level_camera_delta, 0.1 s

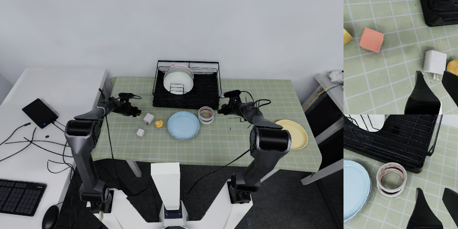R 263 825 590, -18 75 63, 96 0 27, 35. L -229 887 604, 34 87 36, 92 -24 -30, 34. Camera 978, -2 83 55, 100 3 0

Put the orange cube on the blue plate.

R500500500500500500501 L462502525513512508501
